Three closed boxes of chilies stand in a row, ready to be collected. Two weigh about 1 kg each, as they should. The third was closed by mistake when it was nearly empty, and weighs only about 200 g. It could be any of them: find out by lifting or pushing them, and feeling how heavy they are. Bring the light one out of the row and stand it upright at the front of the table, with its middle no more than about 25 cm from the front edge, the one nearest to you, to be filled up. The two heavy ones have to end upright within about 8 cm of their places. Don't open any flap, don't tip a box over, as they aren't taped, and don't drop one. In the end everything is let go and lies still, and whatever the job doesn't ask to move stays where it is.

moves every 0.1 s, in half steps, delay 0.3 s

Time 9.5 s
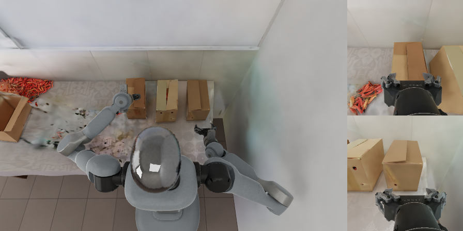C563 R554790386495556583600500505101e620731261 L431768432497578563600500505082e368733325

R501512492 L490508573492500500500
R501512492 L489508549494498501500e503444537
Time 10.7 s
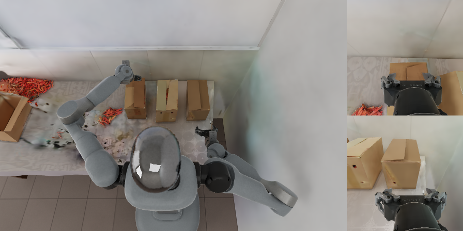C563 R554791385495557582600500506102e621728260 L429772466498586551600499505082e380696353

L487500538497498504500
L487502528e551448524
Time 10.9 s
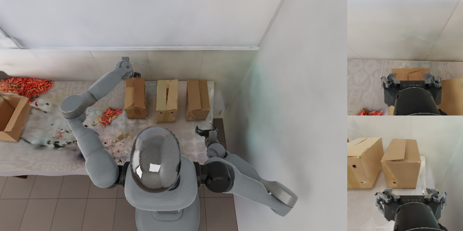C563 R554791385495557582600500506102e621728260 L428772471499587549600499505082e386689357

L489500524498498502500e547454519
L486498522
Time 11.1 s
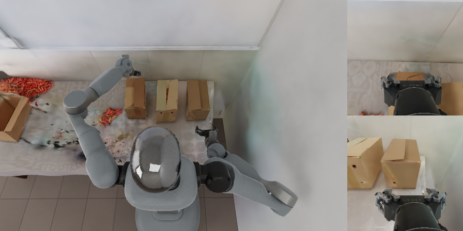C563 R554791385496557582600500506102e621728260 L428772474498587548600499505082e390685359

L489500516498500502500
L496502511e534476513
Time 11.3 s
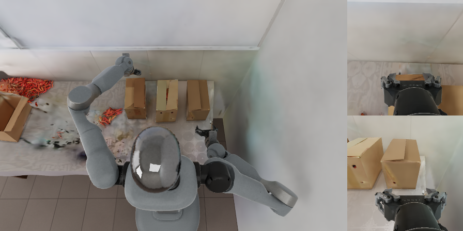C563 R554791385496557582600500506102e621728260 L428772477498588548600499506082e394681361

L494498511
L492498513
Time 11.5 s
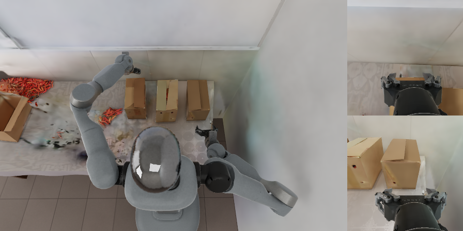C563 R554791385496557582600500506102e621728260 L427773478498588547600499506082e398679363

L498502510498500502500e539480511
L499500508e539478509
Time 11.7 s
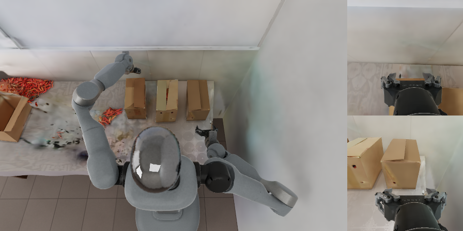C563 R554791385496557582600500506102e621728260 L427772479497588547600500505082e400677363

L493496507
L492500500
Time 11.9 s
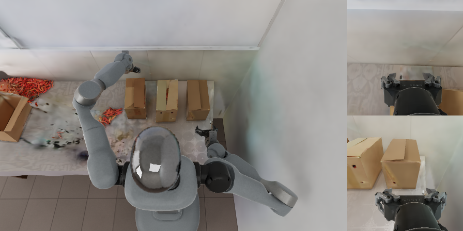C563 R554791385496557582600500506102e621728260 L427773480498589546600499506082e403675364

hold
hold
